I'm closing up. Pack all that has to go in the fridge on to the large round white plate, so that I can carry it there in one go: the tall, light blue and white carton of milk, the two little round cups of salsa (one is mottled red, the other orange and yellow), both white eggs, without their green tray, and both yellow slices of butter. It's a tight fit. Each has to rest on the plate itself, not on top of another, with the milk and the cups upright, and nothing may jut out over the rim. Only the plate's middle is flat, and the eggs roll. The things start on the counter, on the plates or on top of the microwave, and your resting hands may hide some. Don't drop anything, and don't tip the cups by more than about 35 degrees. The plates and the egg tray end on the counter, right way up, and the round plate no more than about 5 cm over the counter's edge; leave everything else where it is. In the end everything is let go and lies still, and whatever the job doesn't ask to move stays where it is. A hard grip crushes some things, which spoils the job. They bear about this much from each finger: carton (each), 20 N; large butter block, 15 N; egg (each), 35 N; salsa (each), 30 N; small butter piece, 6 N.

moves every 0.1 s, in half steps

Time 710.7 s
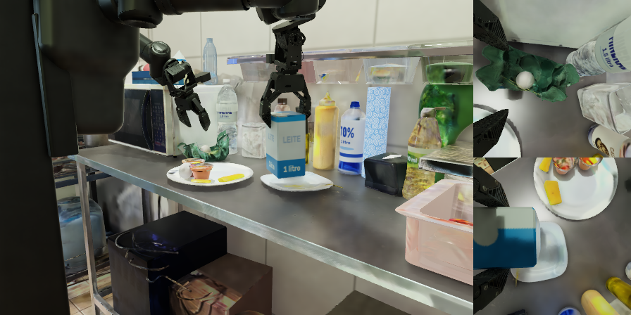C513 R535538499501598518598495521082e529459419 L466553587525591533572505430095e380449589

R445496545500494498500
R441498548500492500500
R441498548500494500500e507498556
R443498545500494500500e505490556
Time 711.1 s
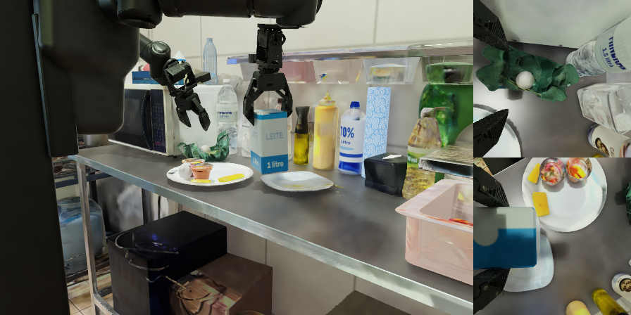C513 R523537508500598519597495525082e531461430 L466553587525591533572505430095e380449589

R449494545
R449494547502496498500
R443496545500494498500
R445496543500494498500e497464557
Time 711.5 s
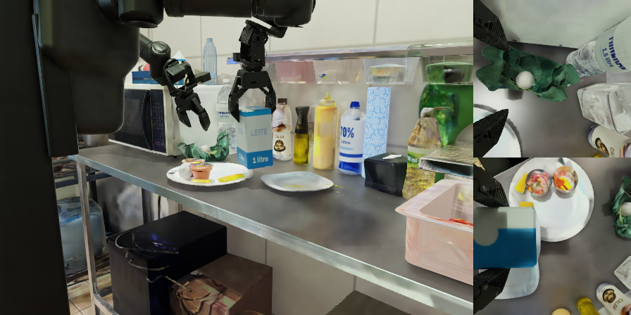C513 R510536519500598520596494529082e530458442 L466553587525591533572505430095e380449589

R447498543500494498500e495458555
R451496540500492496500
R448504539500492496500
R442510537500492496500
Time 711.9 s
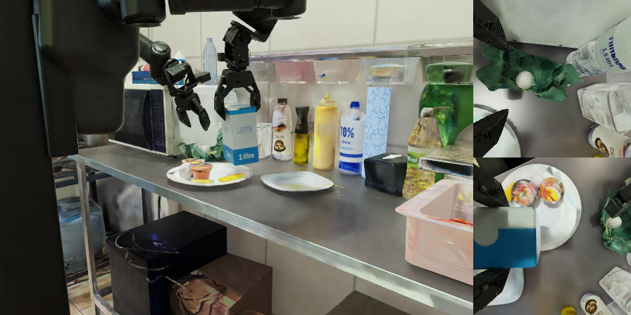C513 R501535526502598521594492533082e529453451 L466553587525591533572505430095e380449589

R442518533498490496500e483478559
R442522533500488496500e481480559
R451520526500488496500
R456522521500490496500
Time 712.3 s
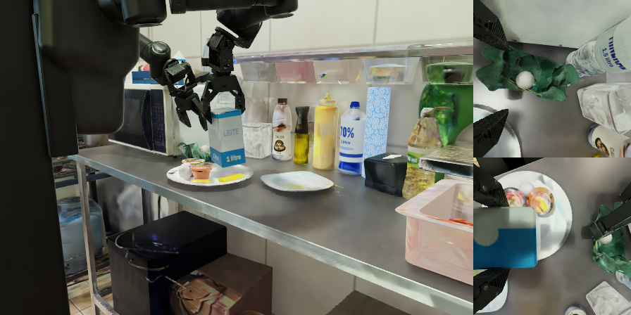C513 R490539533502598521591489539082e526451461 L466553587525591533572505430095e380449589

R473516511
R482522504
R486530504498498498500
R490524503e492498517
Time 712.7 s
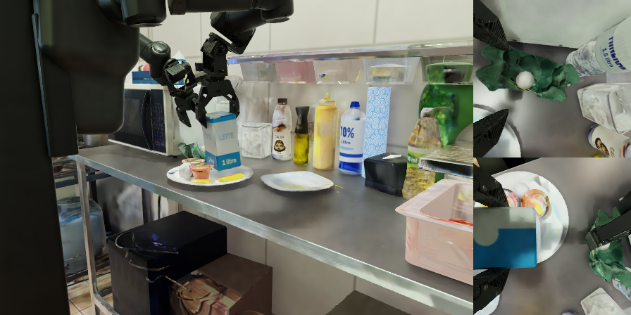C513 R487543535503598521590489541082e524452465 L466553587525591533572505430095e380449589

R494524499e495498509
R502522498
R500524496
R495522495
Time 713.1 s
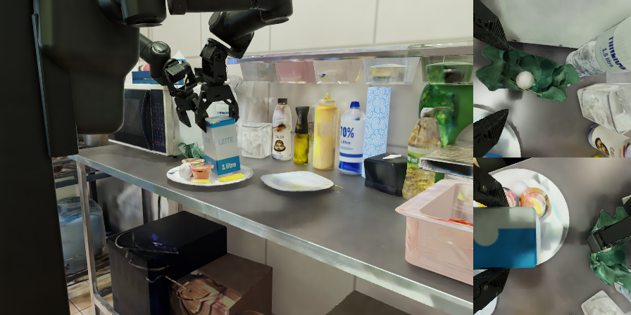C513 R487546535503598521590488542082e524453466 L466553587525591533572505430095e380449589

R496520497
R498518496
R500516496
R500516496
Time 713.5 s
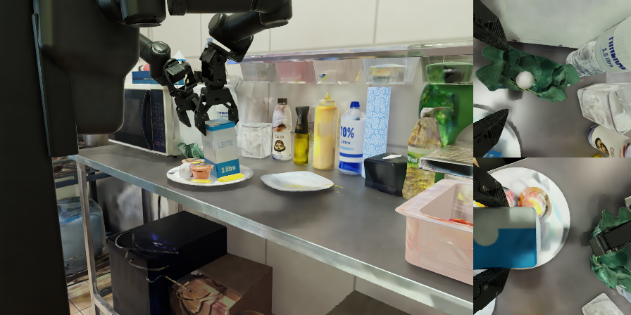C513 R486548535503598521590488542082e524454466 L466553587525591533572505430095e380449589

R500516496
R498512496
R498508496498500500514
R500506498498500500514
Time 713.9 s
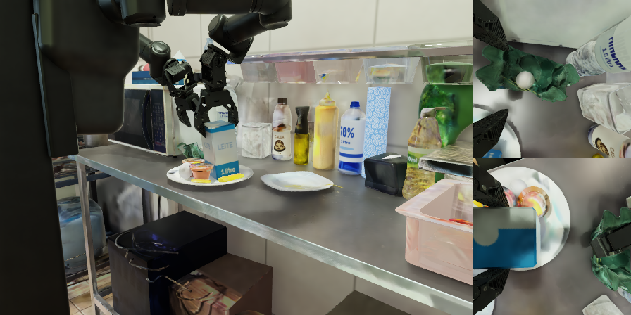C513 R486550535503598521590488542086e524455467 L466553587525591533572505430095e380449589

R500506498498500500512
R501506494498500500506
R499508492
R499508494
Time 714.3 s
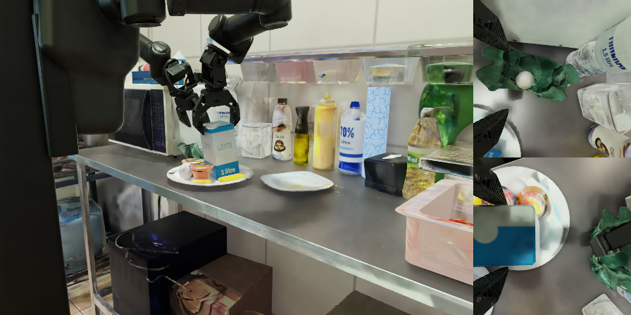C513 R486550535503598521590488542095e524455467 L466553587525591533572505430095e380449589

R499506494
R500504496
hold
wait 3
R499474494 L504514503500498500461
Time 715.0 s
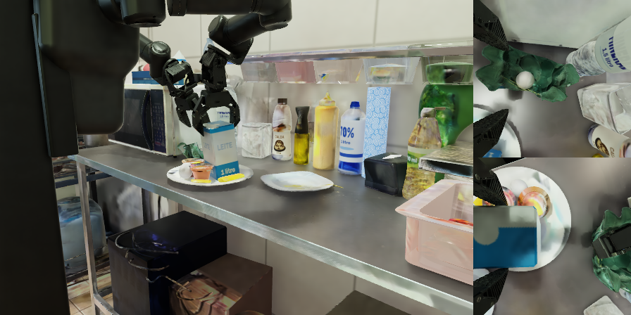C513 R486550534503598520590489542095e524455466 L466554587525591533572505431093e380449589

R499448490 L507526507500498500461
R507428491 L507534505500500502465
R511424489 L505532505500500502479
R513428488 L504528503500498502494
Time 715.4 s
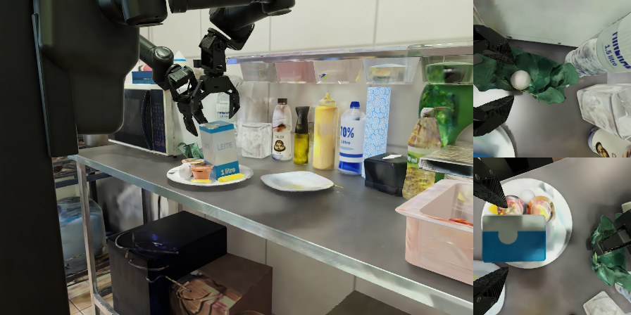C513 R486538531502598519590490542095e525448463 L468558589525591534572506431056e384452589

R531446486 L505536505
R550460480 L507544509
R557470473 L505548511
R557476473 L505546511
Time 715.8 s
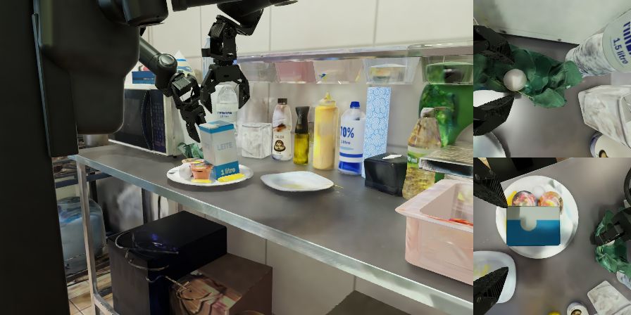C513 R495531526503598520590489543095e527444455 L470566592525591534573506432056e387455589

R553480475e510482446 L503534506e508526499
R547484476e508478451 L500522502e502522500
R557478473 L500510498498500500476
R565478468 L496508500500500502476
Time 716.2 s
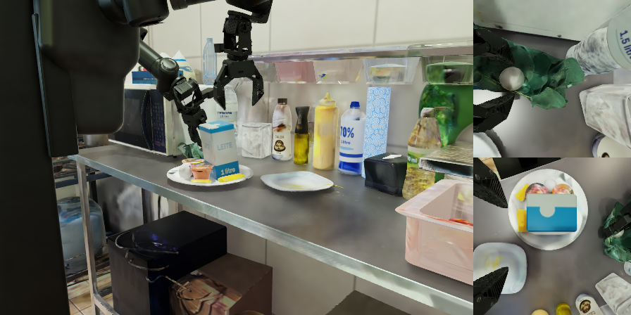C513 R506528520503598520590489543095e529442445 L471568592525591534572506431046e388458589

R565476468 L494508501500500502482
R536486479e499482458 L494508501500500502492
R511494495e496470482 L494508499500500500492
R504496500 L494508499500500500492
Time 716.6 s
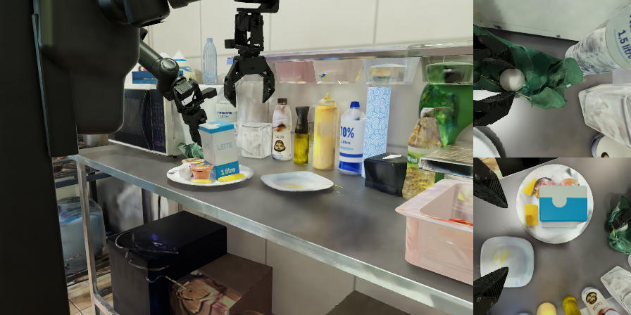C513 R512526517503598520590489542095e529440438 L472568592525591534572506431040e388458589

R502496500 L492510499
L492492499
Re494474497 L492472499
Re492470497 L496456500
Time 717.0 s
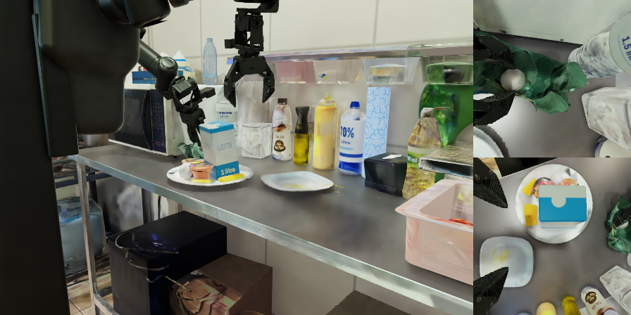C513 R512526517503598521590489542095e529438438 L469567592523591533573507432037e387457589

R504496498 L512448503
L516452500
L514458500
R500500500 L500500500500500500500
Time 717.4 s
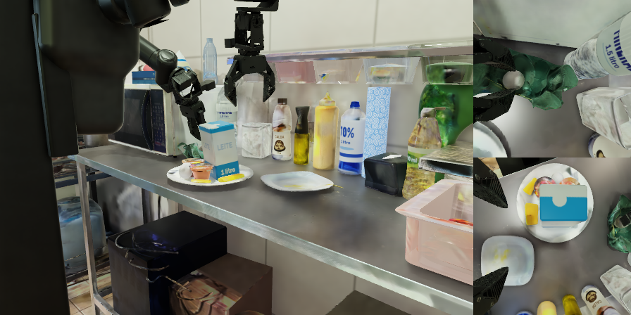C513 R512525517503598521590489542095e528437438 L469561592523591534573507432033e385454589

L500500500
L502496498
L510486499
L512488499
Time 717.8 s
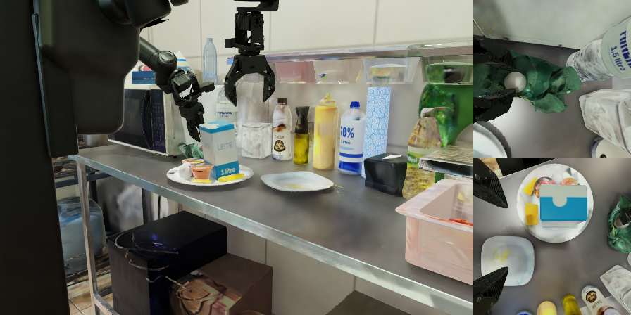C513 R512525517503598520590489542095e528436438 L468562592522592533573507432032e385454589

L510488499
L510488499
L512488499
L508490501
L506494499
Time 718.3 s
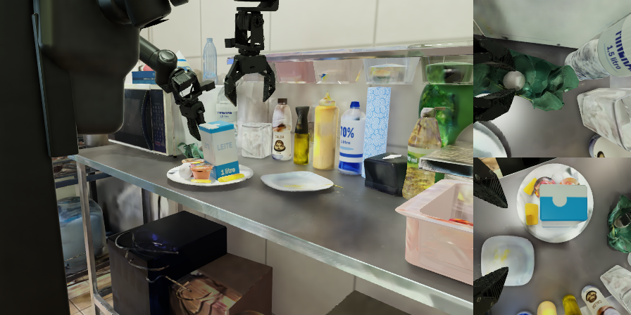C513 R512525517503598521590489542095e528436438 L469561592523591533573507432032e385454589

L504498500
hold
hold
hold
L500510502500500500524
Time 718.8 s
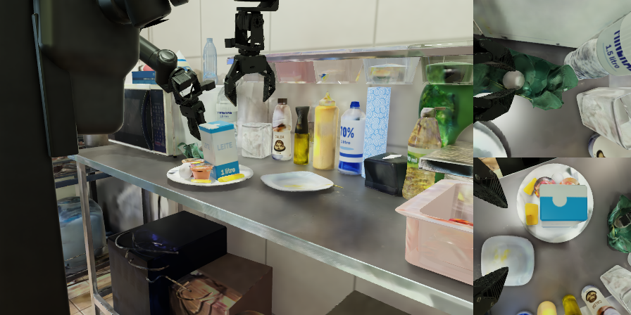C513 R512525517503598521590489542095e528436438 L469561592523591534573507432035e385454589

L500520502500500500524
L498528500498500500519
L496528499498500500507
L494520501
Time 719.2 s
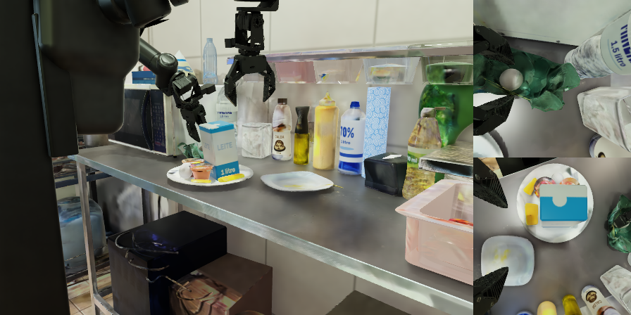C513 R512525517503598521590489542095e528436438 L470565593524591533573506432056e386455589

L494518499
L496518500
L496520500
L496516500
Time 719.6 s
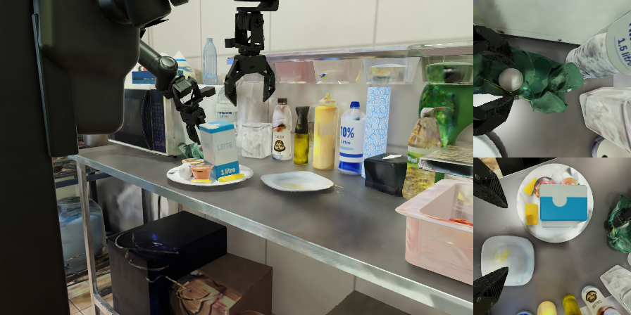C513 R512525517503598521590489542095e528436438 L470567593524591533573506432056e387457589

L496516499
L494520501
L492518503
L488516503
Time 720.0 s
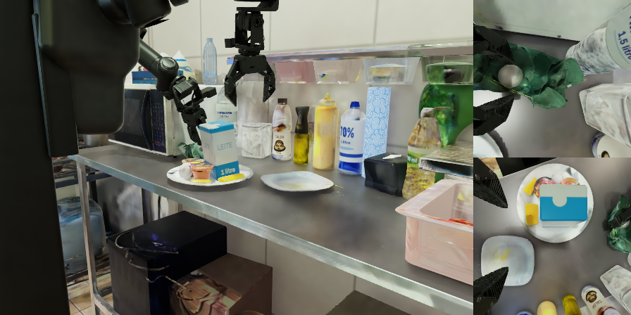C513 R512525517503598521590489542095e528436438 L471568592525591533572505431056e388457589

L500500500500500500500
L500500500
hold
L498502502
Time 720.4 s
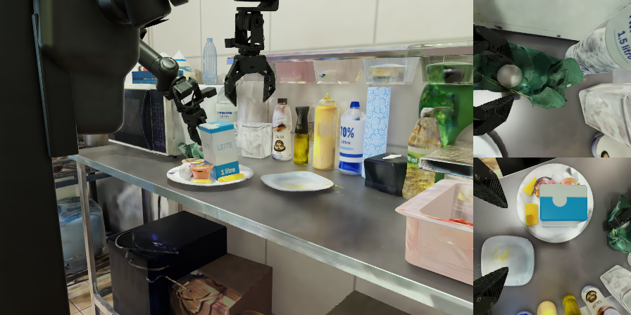C513 R512525517503598521590489542095e528436438 L471568592525591533572505431056e388458589

L496502502
L496502502
L492504503504488501500
L490504503508476503500
L491510491508474503500
L491512489508474503500
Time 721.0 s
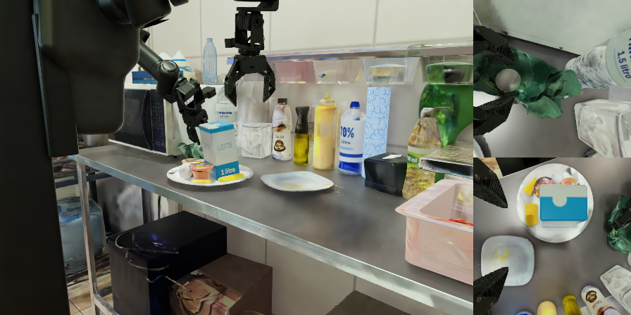C513 R512525517503598521590489542095e528436438 L470568594518588543582511444056e391460588

L491516489507476505500
L495516491504480503500
L497510494502490502500
L498508496
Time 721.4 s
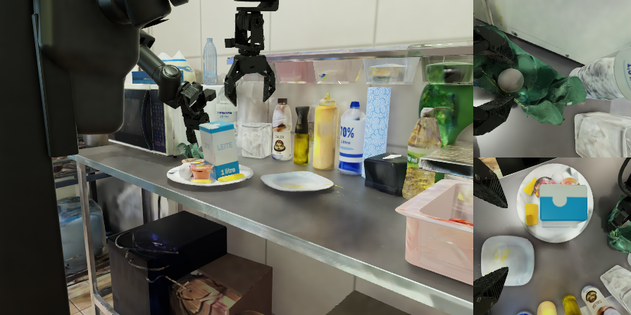C513 R512525517503598521590489542095e528436438 L469570593511587548588514454056e395464587

L498504498
L498504496
L498502496
L498502496
L498502496
L498502498
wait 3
L498502498500500500477
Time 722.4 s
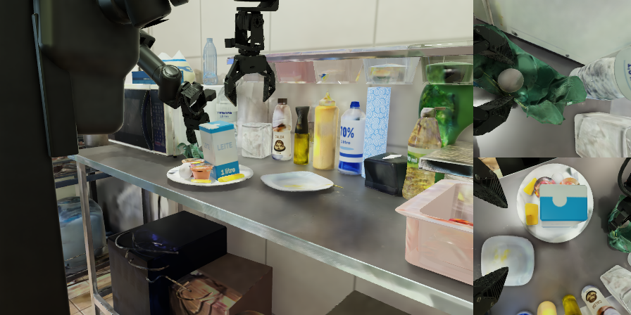C513 R512525517503598521590489542095e528436438 L469569593511587548588514454052e395464587

L498500496500500500477
L498502496500500500481
L494504501500498502490
L494504501500500502490
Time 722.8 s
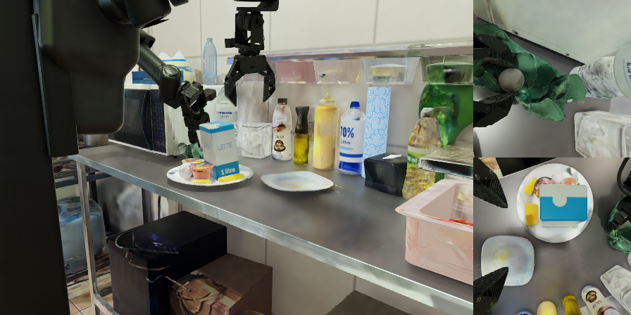C513 R512525517503598521590489542095e528436438 L469569592512587548588513454042e395464587

L494502501500500502491
L494484501
L494466501
L503442506
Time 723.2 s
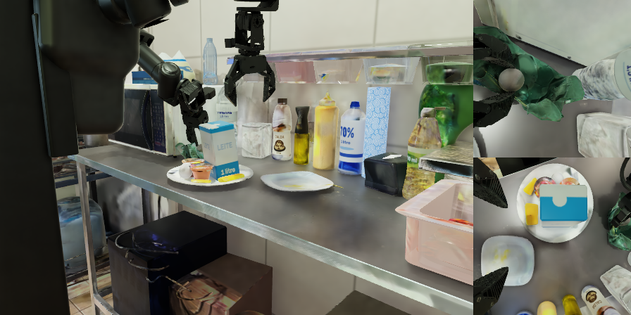C513 R512525517503598521590489542095e528436438 L467566591510588547587515454042e394462587

L509426509
L511432509
L511444507
L507466505
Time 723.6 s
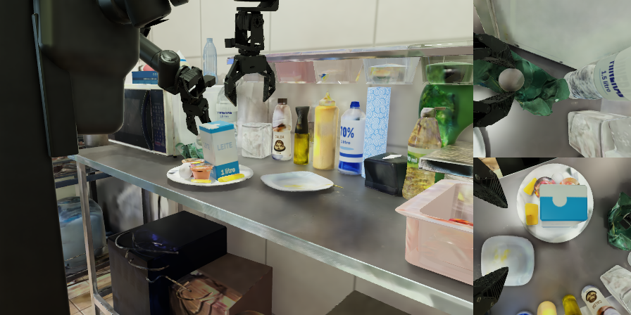C513 R512525517503598521590489542095e528436438 L468556592510588547587515454042e391456588

L507482507
L505492507
L505492505
L505492507
L505492505
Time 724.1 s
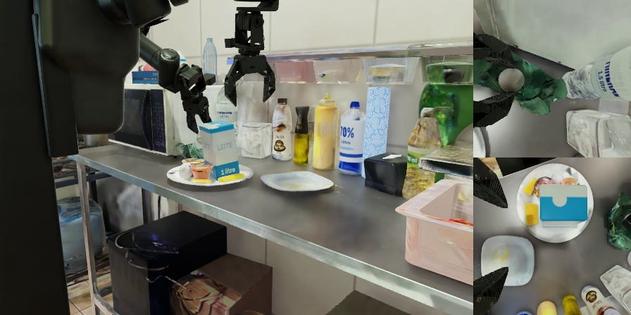C513 R512525517503598521590489542095e528436438 L468555592510588547587514454042e391456588

L505494505
L502496504
hold
hold
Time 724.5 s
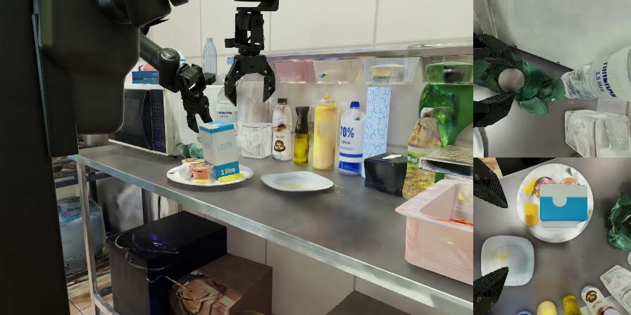C513 R512525517503598521590489542095e528436438 L468554592511587547588514454042e391456588

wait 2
L504498479490490497490
L507496461479482495490
L512498446475478493490
L511498442473476493490
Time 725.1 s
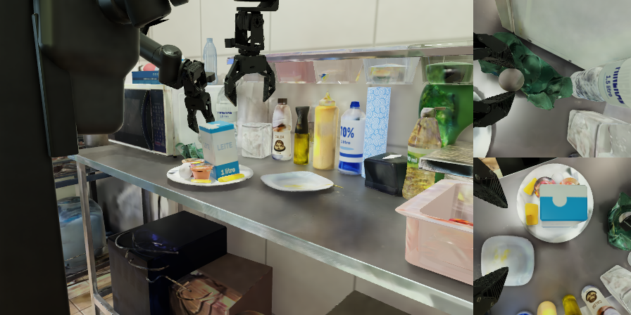C513 R512525517503598521590489542095e528436438 L470553585508593536594505465042e391457588

L511500440471476493490
L511500442471476493490
L509504444471476493490
L507506445471476493490
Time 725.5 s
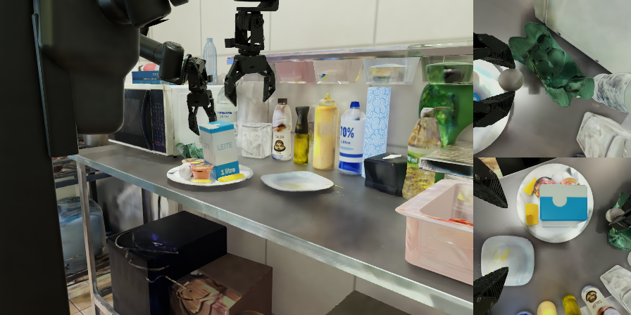C513 R512525517503598521590489542095e528436438 L472553574508598518598495483042e390461588

L504510447471476493490e478554501
L502514447471476493490e474566499
L495522446469474494490
L495524446469474494490
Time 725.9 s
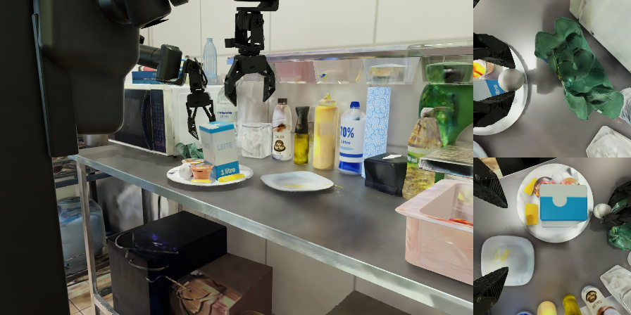C513 R512525517503598521590489542095e528436438 L472555564512599499599488503042e386471588

L494526450469476494490e469564490
L494526452469476494490e464574486
L492530449469474496490
L494528448471476495490
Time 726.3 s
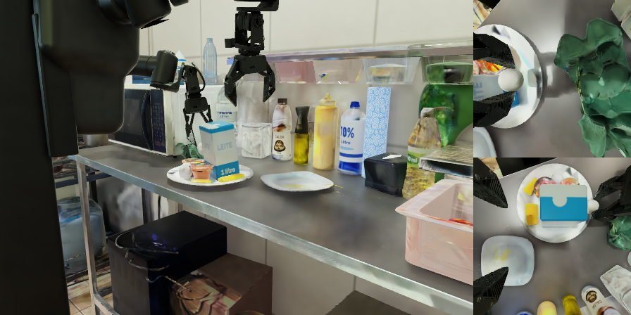C513 R512525517503598521590489542095e528436438 L472560555518597482596486523042e380482586

L493532463477482497490e471560479
L493536475486488498490e473560477
L494526483492494499490
L497522488
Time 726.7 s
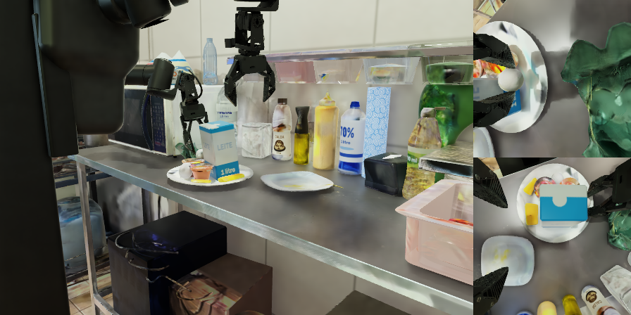C513 R512525517503598521590489542095e528436438 L471565551521595475594487531042e376491582

L500522496
L497526494e493540479
L497524494e491548475
L498522486
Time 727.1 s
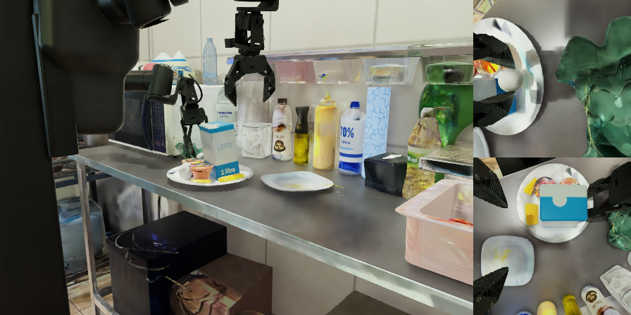C513 R512525517503598521590489542095e528436438 L471569551521595476594487531042e374496579

L499518490
L499516494
L500516496e494530481
L497512494498500500514e493534479
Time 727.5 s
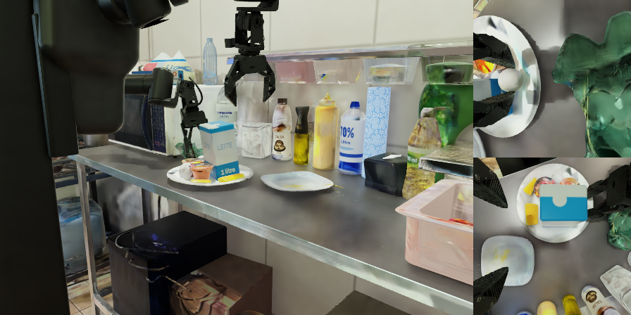C513 R512525517503598521590489542095e528436438 L471571551522595476594486531043e374499578

L499508488494500501513
L499504494498500500510
L500504496
L499504494
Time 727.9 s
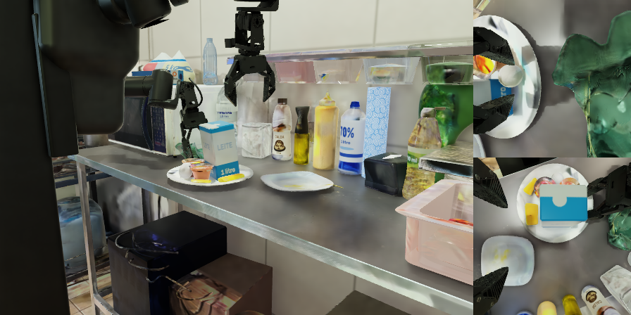C513 R512525517503598521590489542095e528436438 L471571551522594475594487532053e373501576

L499504494
L500502496
hold
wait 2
L500474498
